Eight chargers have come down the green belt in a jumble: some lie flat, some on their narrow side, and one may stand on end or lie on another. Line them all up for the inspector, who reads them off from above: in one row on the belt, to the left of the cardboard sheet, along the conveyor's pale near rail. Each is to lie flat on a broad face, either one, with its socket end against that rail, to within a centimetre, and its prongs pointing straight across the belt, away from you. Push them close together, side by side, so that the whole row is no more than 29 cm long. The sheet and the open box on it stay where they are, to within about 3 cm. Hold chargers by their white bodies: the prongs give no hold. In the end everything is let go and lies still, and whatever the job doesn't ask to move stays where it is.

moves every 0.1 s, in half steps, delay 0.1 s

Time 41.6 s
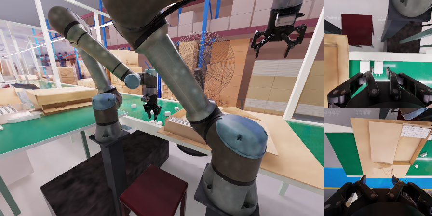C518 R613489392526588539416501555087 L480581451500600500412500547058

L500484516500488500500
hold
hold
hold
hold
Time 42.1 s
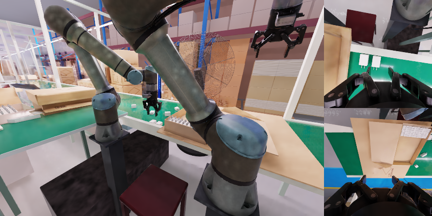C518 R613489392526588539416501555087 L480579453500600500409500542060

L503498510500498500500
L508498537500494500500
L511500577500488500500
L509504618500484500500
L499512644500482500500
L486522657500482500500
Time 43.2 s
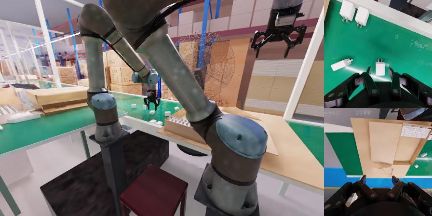C518 R613489392526588539416501555087 L476584497500600500403500523060

hold
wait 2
L500512500
L500524500
L497534499
L496532498
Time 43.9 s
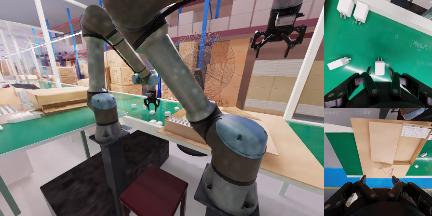C518 R613489392526588539416501555087 L476587497500600500403500523060

L496522498498500501460
L499512498498500501460
L499504498500500500460
L500502500500500500460
L500478500500500500466
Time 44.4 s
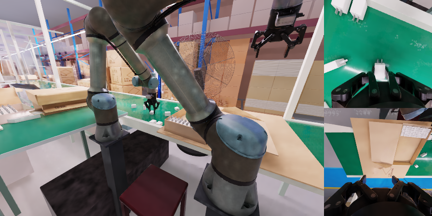C518 R613489392526588539416501555087 L476590497500600500403500524034

L497456499500500500466
L497438479499516498466
L493440457500534500490
L496462463500574500490
L497486483500604500490
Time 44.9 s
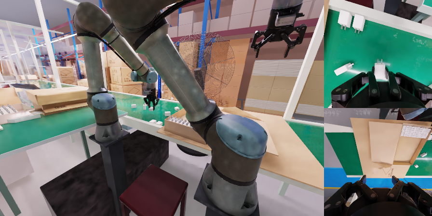C518 R613489392526588539416501555087 L476579492500600500410500543034

L497502499500624500490
L497502499500624500490
L499500498500624500490
L499500498500624500490
L499500498500624500490
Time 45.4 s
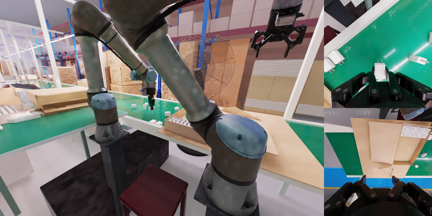C518 R613489392526588539416501555087 L475579492500600500488500599034

L500500500500622500490
L500500500500622500490
L500500500500622500490
L500500500500624500490
L500500500501624502490
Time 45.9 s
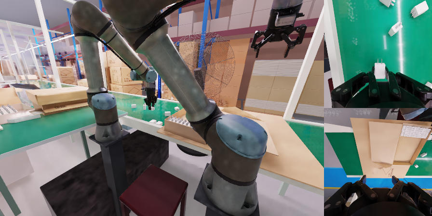C518 R613489392526588539416501555087 L475579492500600500577500564034

L500500500501578502490
L500500500500532500490
hold
hold
hold
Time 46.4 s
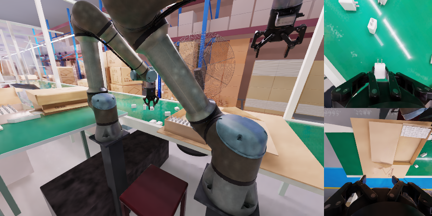C518 R613489392526588539416501555087 L475579491500600500594500534034

hold
L500498488500506500490
L504496456500526500490
L504494412500554500490
L498496378500576500490
L487502364500590500490
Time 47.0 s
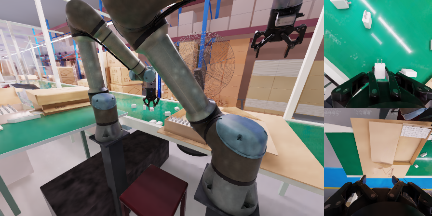C518 R613489392526588539416501555087 L476578478500600500600500507034

L476510368501592502490
L470516386501588502490
L470520413500570500490
L477516446500546500490
L489510477500520500490
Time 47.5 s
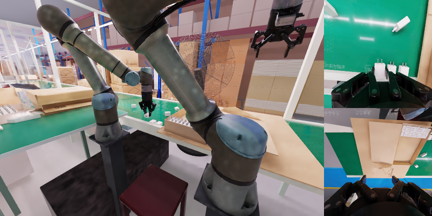C518 R613489392526588539416501555087 L470582455501600500585500448034

L494502494
hold
hold
hold
hold
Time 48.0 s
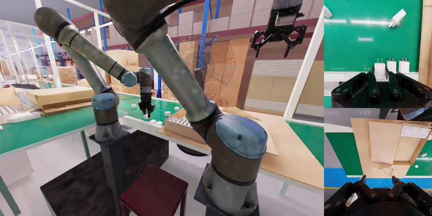C518 R613489392526588539416501555087 L470582454500600500584500446034

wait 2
L500512500
L500522500
L502530499
L502528499
L507526496
L510524494
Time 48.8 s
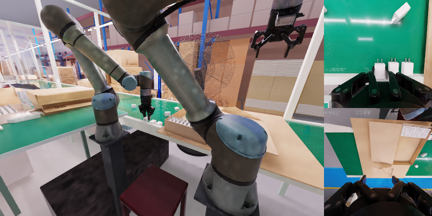C518 R613489392526588539416501555087 L470587454500600500584500446034

L517516490
L522508487
L517502490500500500514
L511502496500500500510
L503476501500500500510
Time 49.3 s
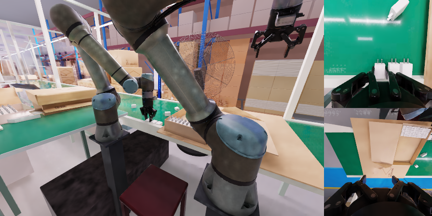C518 R613489392526588539416501555087 L473590452500600500584500446040

L503452501
L519434517499484498515
L532438535499468498516
L528460528500472500514
L512482512500488500500
